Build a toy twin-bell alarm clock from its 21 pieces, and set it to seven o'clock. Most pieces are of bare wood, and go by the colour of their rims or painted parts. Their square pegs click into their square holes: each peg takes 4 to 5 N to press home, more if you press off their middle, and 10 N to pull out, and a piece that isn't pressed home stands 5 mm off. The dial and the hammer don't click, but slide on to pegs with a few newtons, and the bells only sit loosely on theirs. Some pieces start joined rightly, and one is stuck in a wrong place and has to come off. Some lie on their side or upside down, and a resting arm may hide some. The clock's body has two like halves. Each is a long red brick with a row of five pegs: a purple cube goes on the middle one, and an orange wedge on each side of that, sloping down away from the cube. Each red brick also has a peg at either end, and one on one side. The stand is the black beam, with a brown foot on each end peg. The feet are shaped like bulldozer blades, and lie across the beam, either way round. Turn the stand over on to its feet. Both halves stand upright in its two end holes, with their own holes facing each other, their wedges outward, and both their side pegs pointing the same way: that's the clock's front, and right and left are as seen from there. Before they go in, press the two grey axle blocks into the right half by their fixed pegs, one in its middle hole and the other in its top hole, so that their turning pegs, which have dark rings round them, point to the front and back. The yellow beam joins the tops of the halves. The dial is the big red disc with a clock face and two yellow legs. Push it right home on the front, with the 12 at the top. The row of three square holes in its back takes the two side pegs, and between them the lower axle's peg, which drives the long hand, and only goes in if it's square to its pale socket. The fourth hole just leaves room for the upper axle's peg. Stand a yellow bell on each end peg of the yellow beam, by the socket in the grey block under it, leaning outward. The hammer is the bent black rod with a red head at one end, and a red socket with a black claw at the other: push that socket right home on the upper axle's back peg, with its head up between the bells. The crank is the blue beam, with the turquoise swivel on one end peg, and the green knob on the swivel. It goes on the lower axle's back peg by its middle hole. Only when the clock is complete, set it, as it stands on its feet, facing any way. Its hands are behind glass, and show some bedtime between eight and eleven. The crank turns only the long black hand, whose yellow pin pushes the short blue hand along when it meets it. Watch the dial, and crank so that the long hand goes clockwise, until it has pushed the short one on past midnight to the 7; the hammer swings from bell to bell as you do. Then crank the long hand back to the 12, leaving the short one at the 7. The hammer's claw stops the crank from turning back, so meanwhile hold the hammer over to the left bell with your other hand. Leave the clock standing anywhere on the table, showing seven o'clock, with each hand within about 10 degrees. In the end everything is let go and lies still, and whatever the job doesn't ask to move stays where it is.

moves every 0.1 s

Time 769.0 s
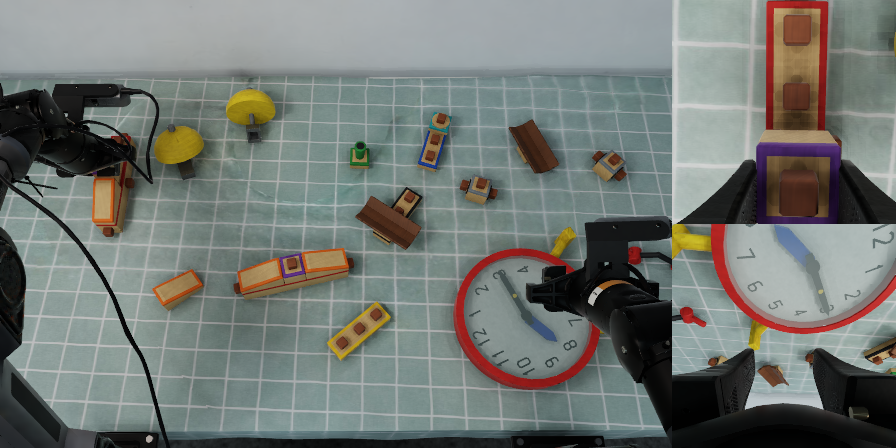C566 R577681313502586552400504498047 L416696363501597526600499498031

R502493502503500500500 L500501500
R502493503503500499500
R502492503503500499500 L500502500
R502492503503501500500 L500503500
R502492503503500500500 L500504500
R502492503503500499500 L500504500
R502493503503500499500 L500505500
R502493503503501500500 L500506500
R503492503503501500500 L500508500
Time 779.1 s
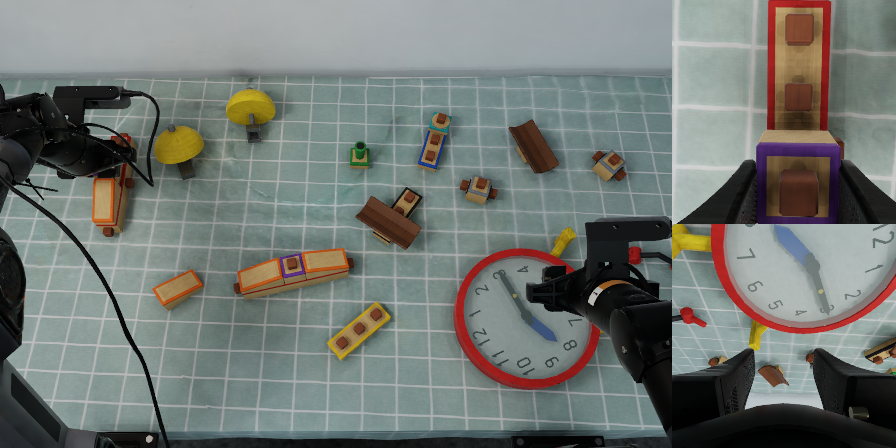C566 R578681313502586552400504499047 L416697363501596527600500499031

R502493503503500499500 L500505500
R502492503503500499500 L500505500
R502492503503500500500 L500505500
R502493503503500500500 L500504500
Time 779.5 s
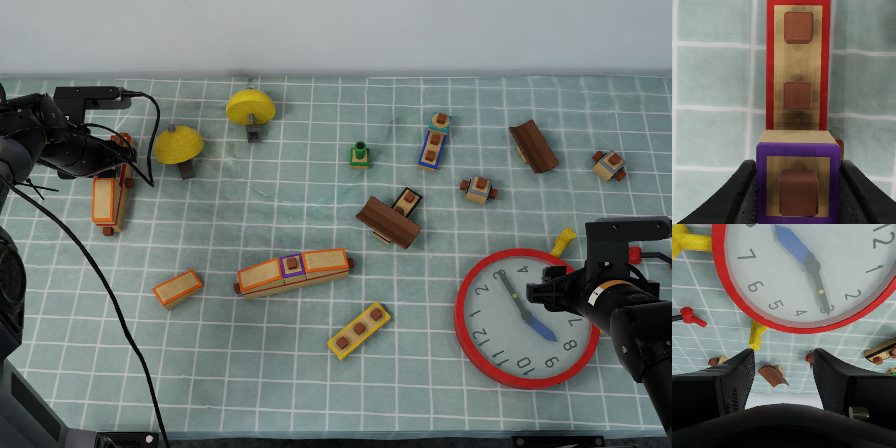C566 R578681313502586552400504498047 L416698363501597526600500499031

R501493503503500500500 L500504499
R502492503503500500500
R502492503503500499500
R502493503503500499500
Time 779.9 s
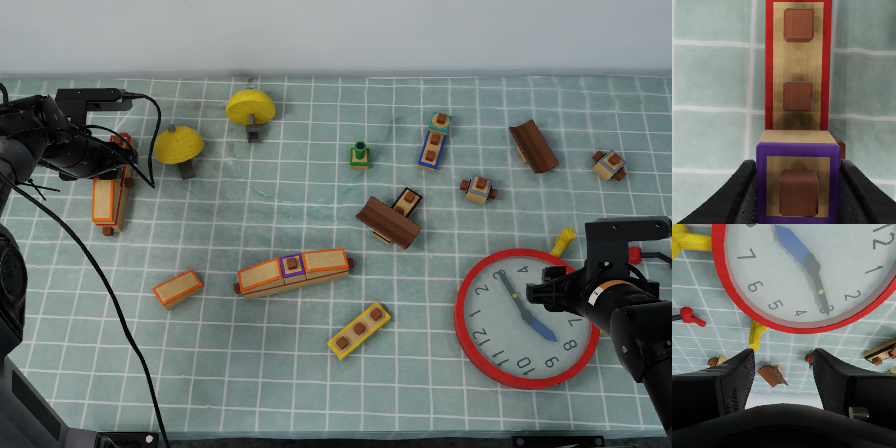C566 R577681313502586552400504498047 L416699363501597526600500499031

R501492503504501500500 L500506496498500499490
R502492503504501500500 L500514494496500499490
R502492503503501499500 L502520490494500498490
R503493503503500499500 L503525486491500498490
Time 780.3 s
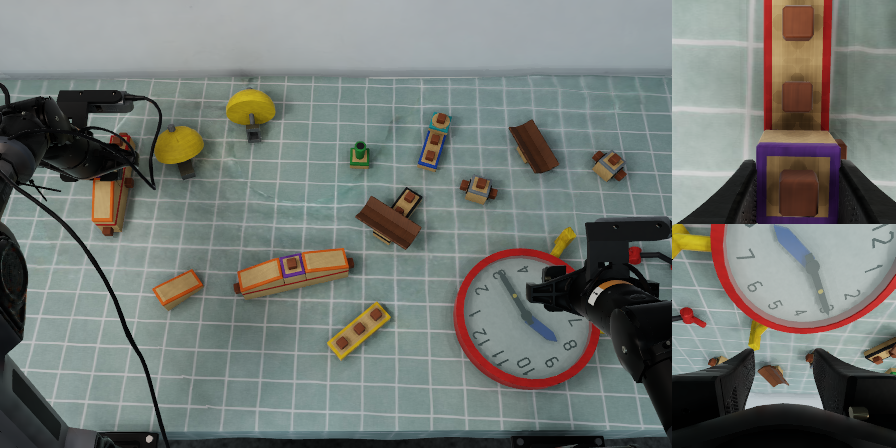C566 R577681313502586552400503499047 L416700363501597526600500498031

R503493503503500499500 L503529483489500498490
R502493502503500499500 L504535479487500497490
R502493503503500500500 L504534480488500497490
R502493503503500500500 L504533480488500498490
R502492503503500499500 L504531481488500498490
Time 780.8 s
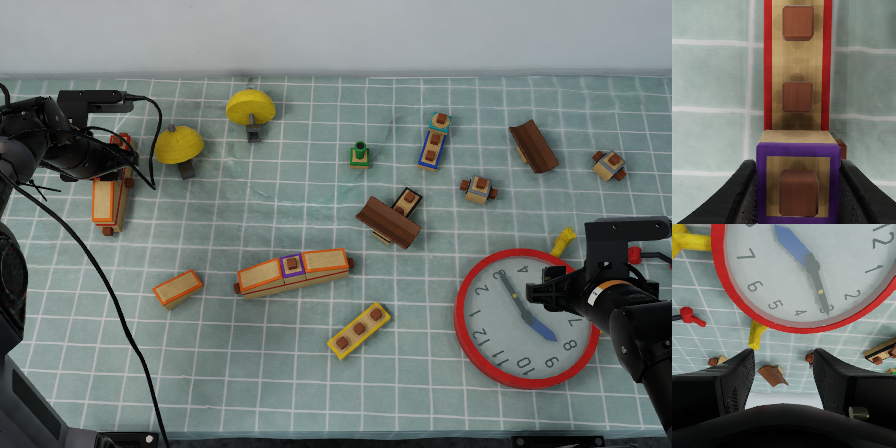C566 R577681313502586552400504498047 L416700363501597526600500498031

R502493503503500499500 L503531482489500498490
R502493502503500500500 L502519488493500498490
R503493502503500500500 L501507494497500499490
R502493503503500500500 L500502498499500499490
R502493503503500500500 L500496502501500500490
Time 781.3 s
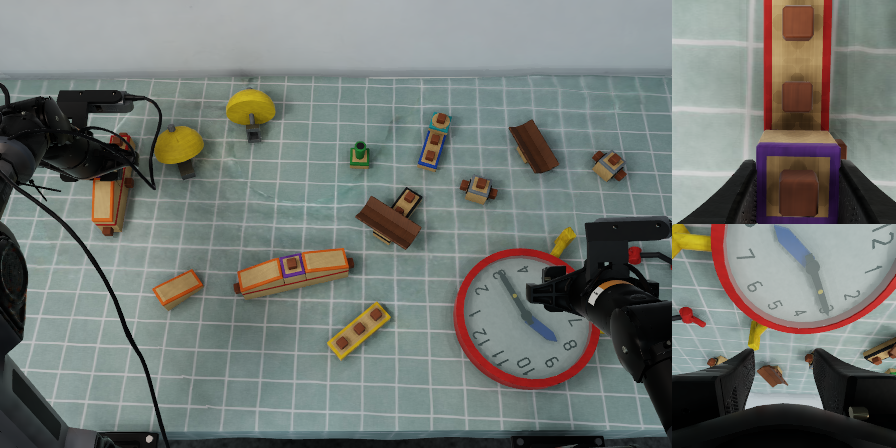C566 R577681313502586552400503498047 L416700363501597526600500498031

R502492503503501499500 L500497502
R502492503504500499500 L501497501
R502492503503501499500 L501497501
R502493503503500499500 L500498501
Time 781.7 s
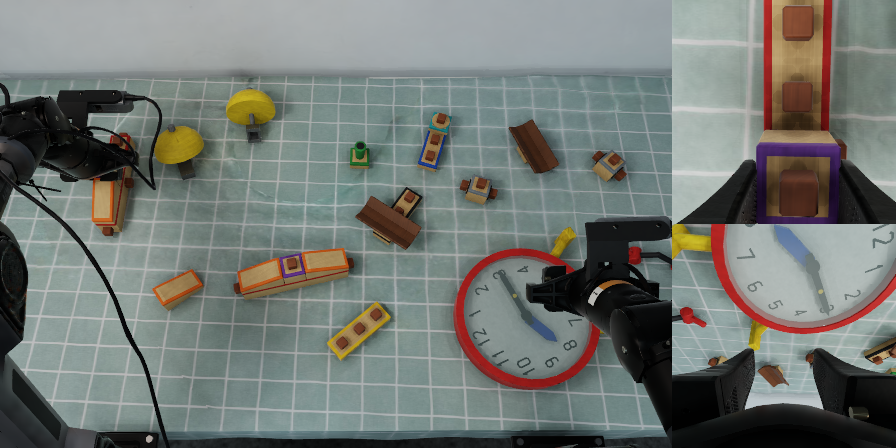C566 R577681313502585552400504499047 L416700363501597526600500498031

R502493503503500499500 L500498501
R503493503503500500500 L500497501
R503492503503500500500 L500497501
R502493503503500500500 L500498501
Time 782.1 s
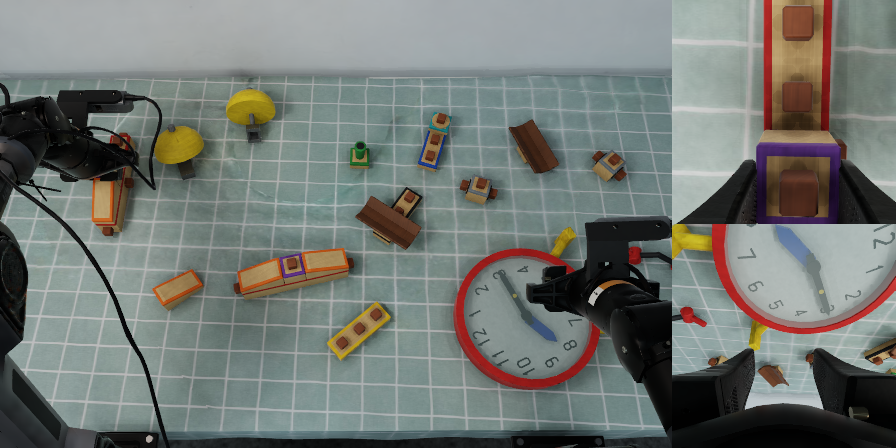C566 R577681313502586552400504498047 L416700363501597526600500498031

R502493503503500500500 L500498501
R502492503504500499500 L500497501
R502492503503500499500 L500497501
R502492503503501500500 L500498501
R502492503504501500500 L500498501
R502492503503500499500 L501497501
R502493503503500499500 L501497501
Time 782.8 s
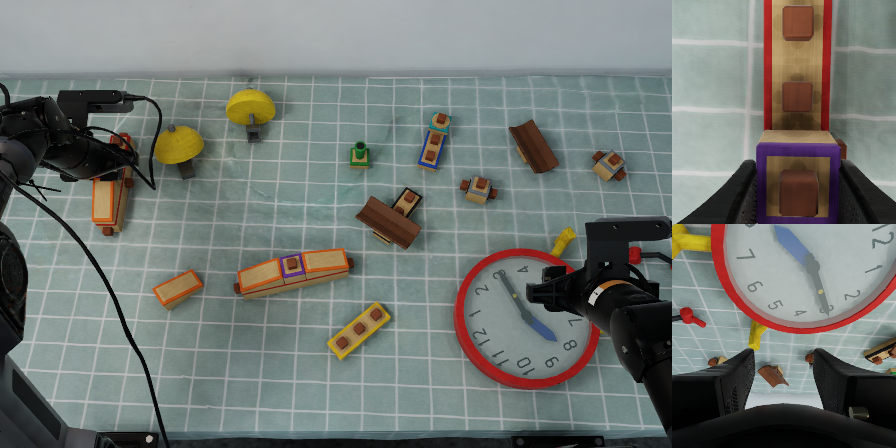C566 R577681313502586552400504498047 L416700363501597526600500498031

R502493503503500499500 L500498501
R502493503503500499500 L500498501
R502492503503500499500 L500497501
R503492503503500499500 L500498501
R503493503503501500500 L500498501
R502493503503500499500 L500497501
R502492503503500500500 L500497501
R502493503503500500500 L500498501
R502493503503500499500 L501498501
R502492503503500499500 L501497501
R502492503503501500500 L500497501501500499525
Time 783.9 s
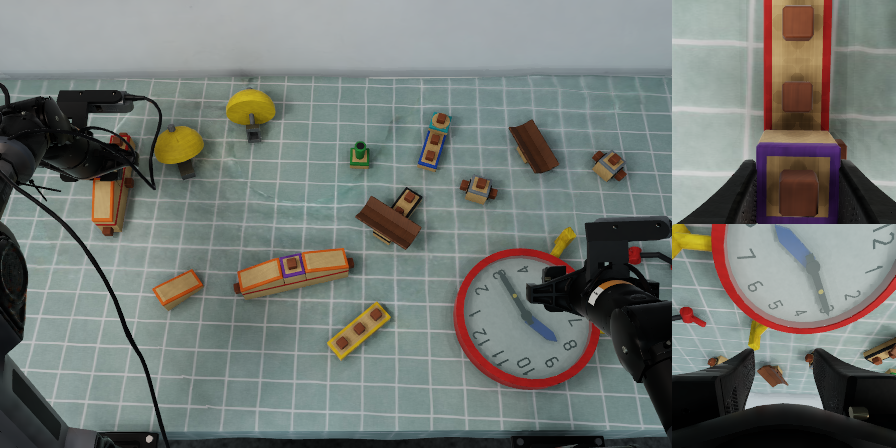C566 R577681313502586552400504498047 L416700363501597526600500498033

R502492503503501500500 L500498501501500499525
R502493503503500500500 L501498501501500500520
R502493503503500499500 L500496501
R502492503503500500500 L500495501
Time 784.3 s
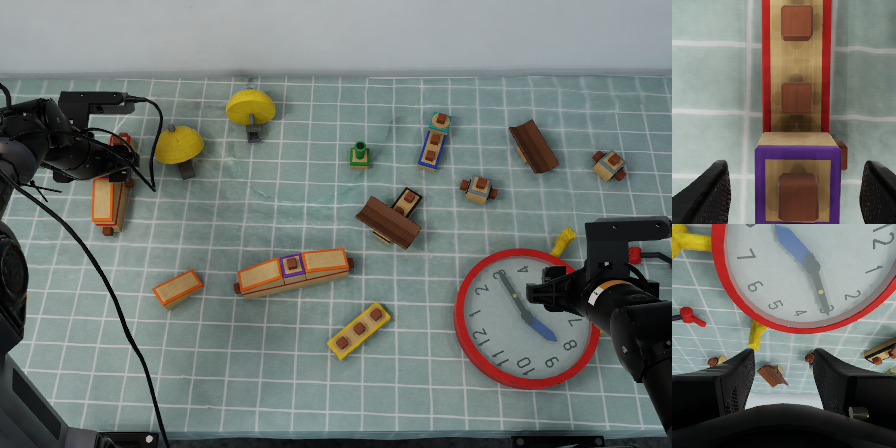C566 R578681313502586552400504498047 L416701363501597526600500497054

R502492503504501500500 L500495501
R502493503503500500500 L501495501
R502493503503501500500 L501488499
R501492503503501500500 L501481497
R502492503503501500500 L507474486500505500500
R502493503503500500500 L514467477499511500500
R502493503503500499500 L526472462499522500500
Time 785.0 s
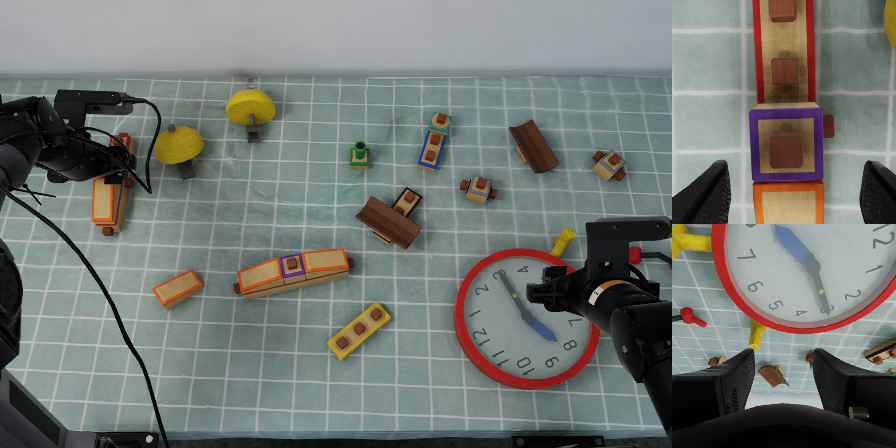C566 R578681313502586552400504498047 L418695358502597525600501490054

R501492503503500499500 L536480450498530500500
R501492503503500500500 L542489442498535499500
R502493503503500500500 L543494440499537499500
R502493503503500499500 L540500439500537499500
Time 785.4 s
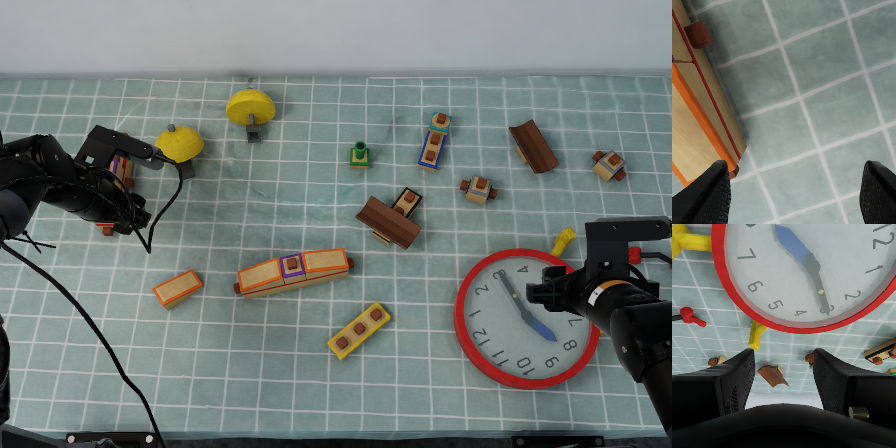C566 R577681313502586552400504498047 L430693339511597520589500454054

R502492503503500499500 L538504439501537499500
R502492503503501500500 L532507446502533498500
R502493503503501500500 L528508455503529498500
R502493503503500500500 L521511469503521498500
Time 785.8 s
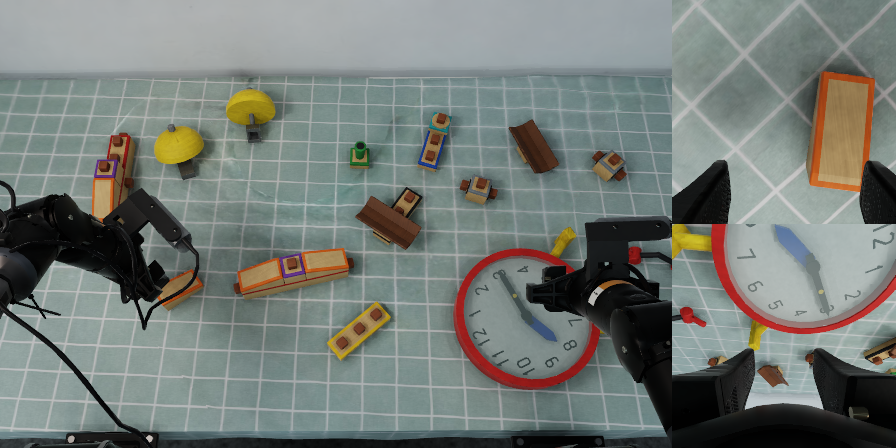C566 R577681313502586552400504498047 L440697320519597514566498425054

R502492503503500499500 L517514480503514498500
R502492503503500500500 L511512492503507499500
R501493503503501500500 L508508499503503499500
R501493503503500500500 L505503502
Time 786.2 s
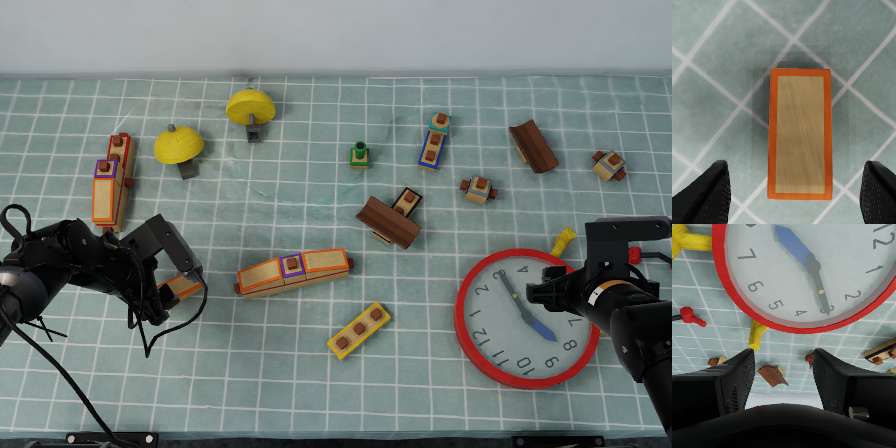C566 R578681313502586552400504498047 L442701317520597515559500419054

R502492503503501500500 L504501501
R502492503503500499500 L503500500
R501493503503500500500 L503499499
R502493503503500500500 L503499499
R502492503503500499500 L503499499
R501492503503500500500 L503499499
R501492503503501500500 L503499498
R502493503503500500500 L503499499
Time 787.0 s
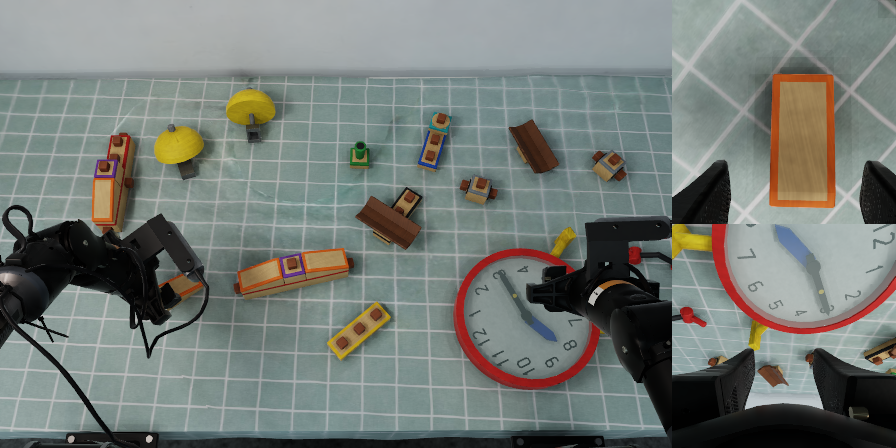C566 R578681313502586552400504498047 L443701317521597516558501419054

R502493503503501500500 L502499499
R501492503504500500500 L502499499
R502492503503500500500 L502499499
R501493503503500500500 L502499499
R502493503503500500500 L502499499
R502492503503501499500 L502499498
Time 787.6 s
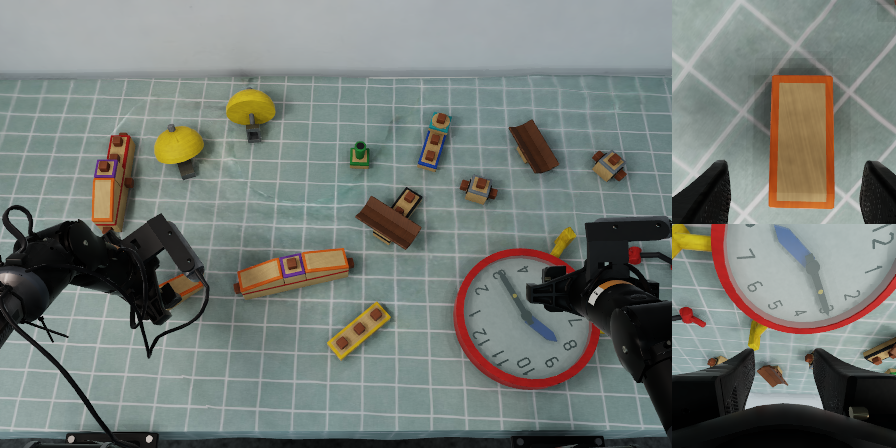C566 R577681313502586552400504498047 L443701317521597516559500419054

R502492503504500499500 L502499499
R502492503503501500500
R502493503503500500500
R502493503503500499500
R501492503503500499500
R501492503503500500500
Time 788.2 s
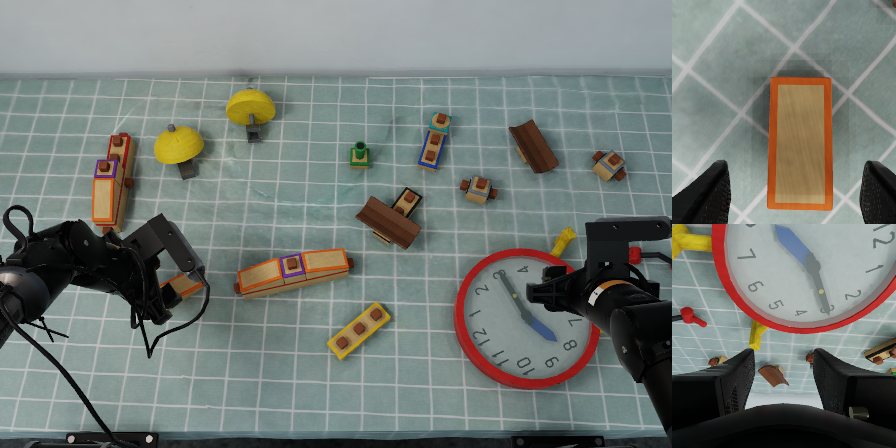C566 R578681313502586552400504499047 L443701317521597516559500419054

R502493503503500500500
R502493503503500499500
R502492503503500499500
R502492503503500500500
R502493502503500500500 L501502500
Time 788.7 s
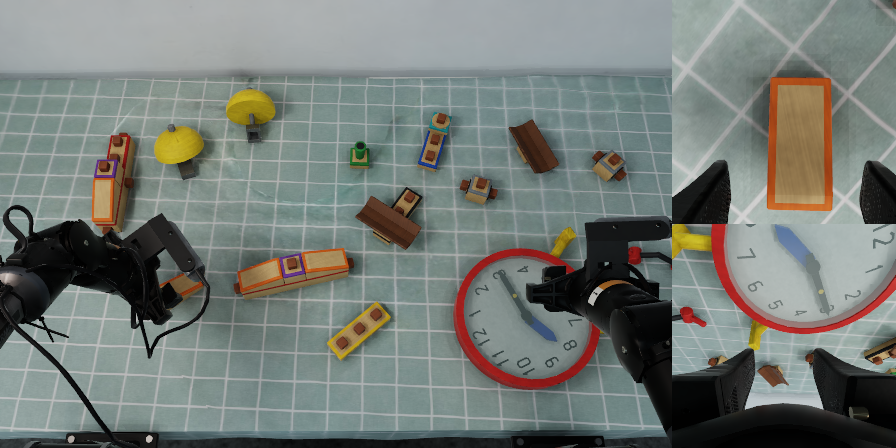C566 R577681313502586552400504498047 L443701317521596516559500419054

R502493503503500500500 L501505500
R502493503503501500500 L502508500
R502492503503501499500 L502510500
R502492503503501500500 L501511500
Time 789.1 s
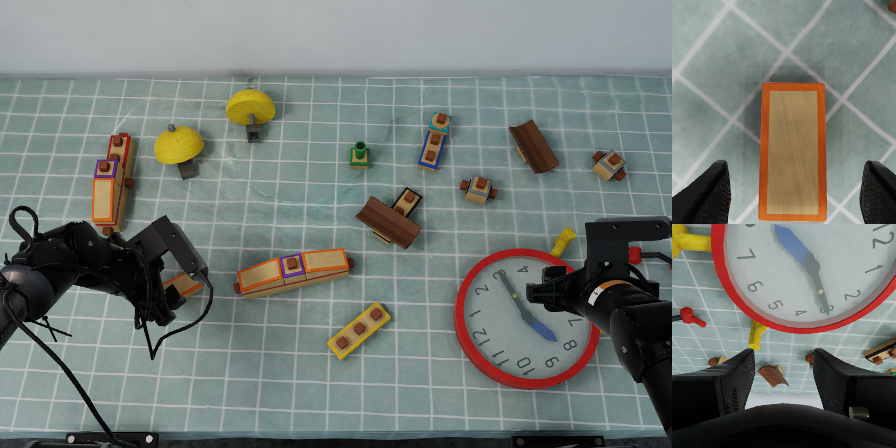C566 R577681313502586552400503499047 L444703317522596515558499419054

R503492503503500500500 L500509501
R502493503503500499500 L500509501
R502493503503500499500 L500509501
R502492503503500500500 L501510501
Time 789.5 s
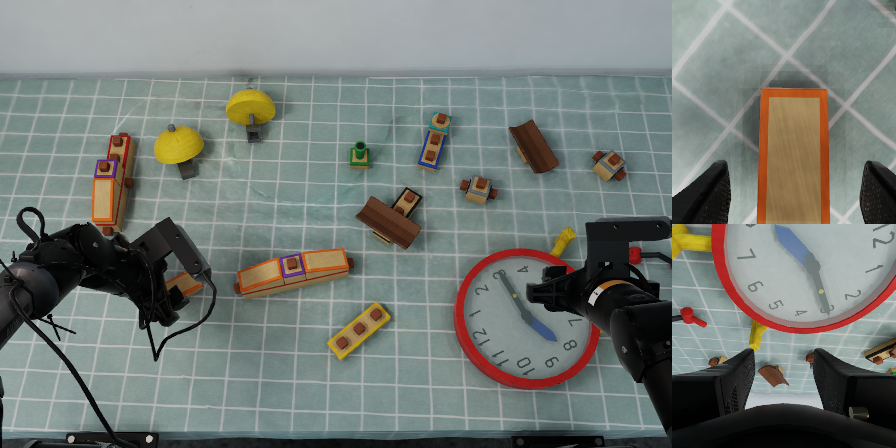C566 R578681313502586552400504499047 L445705318522596515558499419054

R502492503503500499500 L501511501
R501492503503500499500 L500509500
R501493503503500500500 L500509501
R502493503503500500500 L500510501
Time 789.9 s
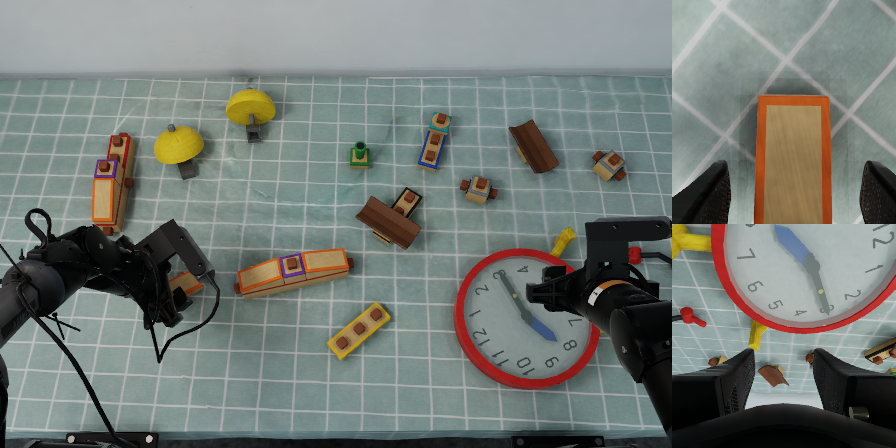C566 R577681313502586552400504498047 L446708318522596515558499419054

R502492503503500500500 L500511501
R502492503503500500500 L500510500
R502493503503501499500 L500508500
R502493503503500499500 L499506500
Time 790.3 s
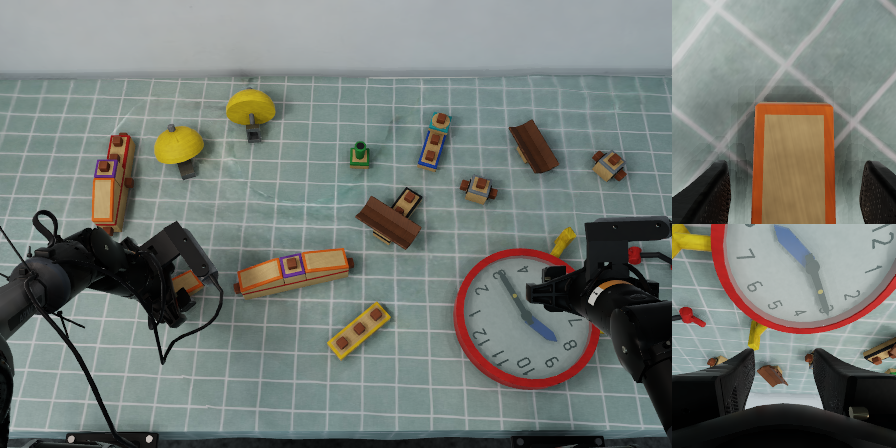C566 R577681313502586552400504499047 L446710318522596515559499419054

R502493503503501500500 L499504500
R503492503503500499500 L499503499
R502493503503500499500 L498503499
R502493503503500499500 L498503499
R502492503503500500500 L498502499
R502493502503500499500 L498502499
R502493502503500499500 L498503499
R502493503503500500500 L498502499
R502493503503500500500 L498502499
R501492503503500500500 L498502499
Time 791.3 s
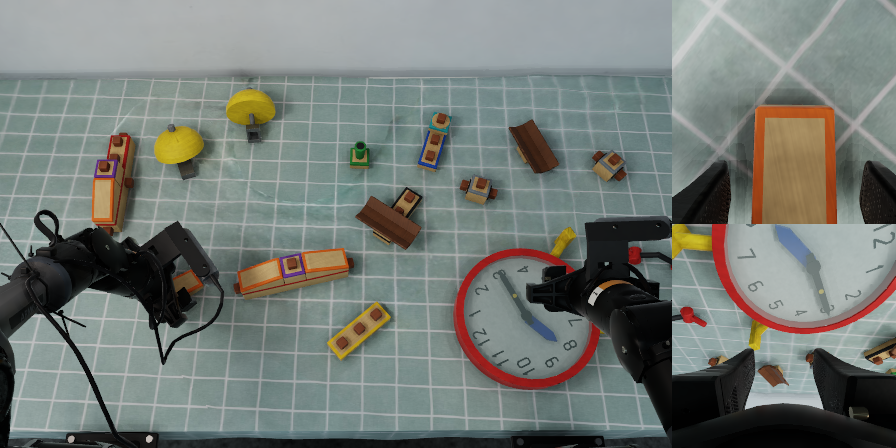C566 R577681313502586552400504498047 L446710319522596515558499419054

R502493503503500500500 L498502499
R502493503503500499500 L498502499
R502492503503500499500 L498502499
R502492503503500500500 L499502499
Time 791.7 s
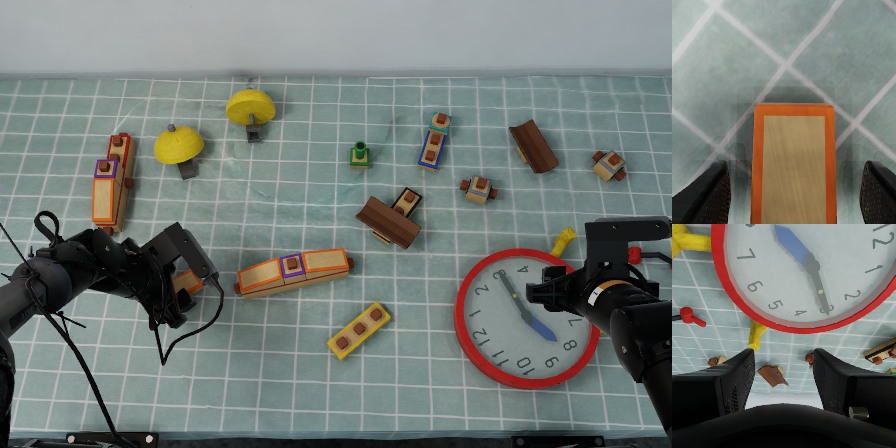C566 R577681313502586552400504498047 L446710318522596515558500419054

R502493503503500500500
R502493503503500500500
R502492503503500500500
R502492503503501499500
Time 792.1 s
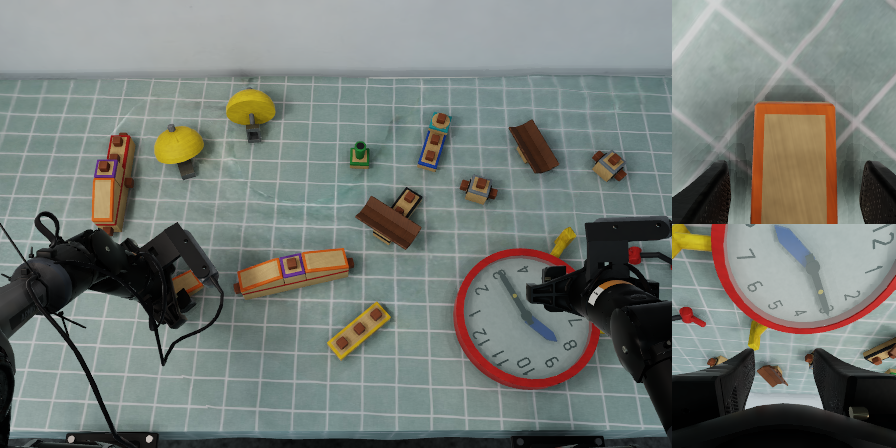C566 R577681313502586552400504498047 L446711318522596515559500419054

R502492503504501499500
R502493503503501500500
R503493502503500499500
R502492503503500499500
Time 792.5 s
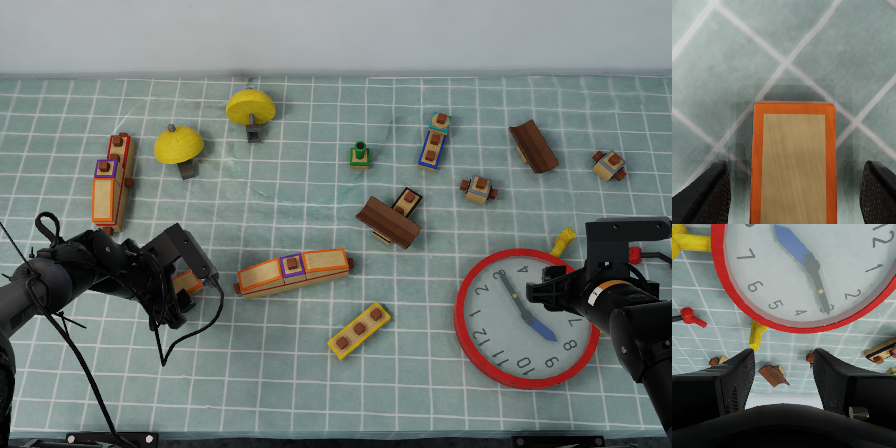C566 R577681313503585552400504499047 L446711318522596515559500419054

R501493503503500499500
R502493502503500500500
R503493502503500500500 L499500500499501500460
R502493502503499499500 L499500500499501500460
R502493503503500499500 L500500500500501500460
